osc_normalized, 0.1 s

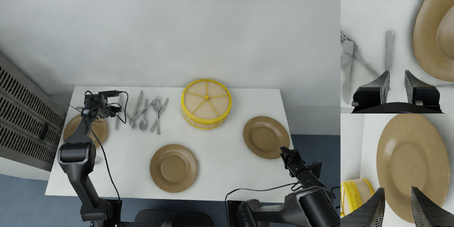R 247 -488 102, 81 10 -57, -54 -23 -81, 28. L 442 327 70, 17 3 -98, -12 99 1, 25. Camera 12 -1 990, 43 2 -90, 1 -100 -2

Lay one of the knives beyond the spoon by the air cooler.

[0.000, 0.000, 0.000, 0.000, 0.000, 0.000, 0.43, 0.008, -0.007, -0.028, -0.002, 0.007, -0.014, 0.49]
